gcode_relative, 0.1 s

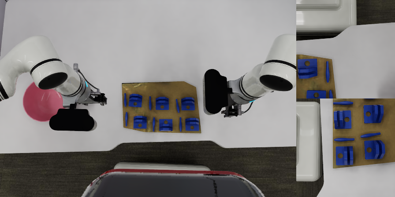R 283 -179 132, 0 4 -100, 100 1 0, 43. L 286 210 132, 0 0 -100, 0 100 0, 44. Camera 143 7 861, 21 5 -98, 1 -100 -5

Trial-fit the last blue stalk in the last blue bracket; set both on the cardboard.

T1 G91 G1 X1.4 Y-6.3 Z-0.1 A-0.6 B0.0 C-0.4 S44.0
T2 G91 G1 X0.0 Y0.0 Z0.0 A0.0 B0.0 C0.0 S45.1
